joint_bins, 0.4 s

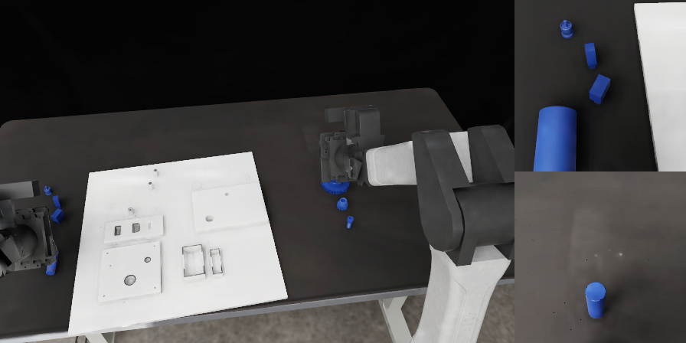R joints -1 108 60 10 0 0, 472 -254 41, 78 0 -63, -1 -100 -1, 51. L joints 19 89 40 4 13 13, 351 342 37, 73 1 -69, 1 -100 0, 30. Camera -117 0 707, 68 -9 -73, -14 -99 -1

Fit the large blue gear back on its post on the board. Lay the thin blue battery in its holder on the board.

128 131 126 133 128 128 177 127 131 128 129 126 128 105
